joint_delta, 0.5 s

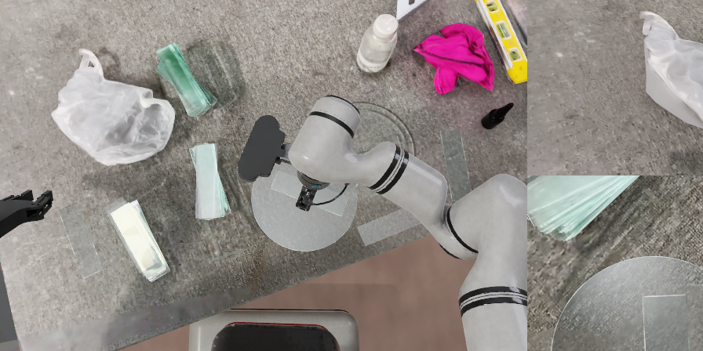R joints 71 105 -112 -74 -120 -105 173, 329 -63 38, 0 -1 -100, 93 -38 0, 37. L joints -4 -98 40 117 125 114 -167, 302 400 104, 53 -10 -84, -4 -99 10, 29. Camera 157 -1 880, 23 2 -97, 1 -100 -2

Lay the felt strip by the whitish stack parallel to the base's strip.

R491484519525492503546490 L428533671515587609212498
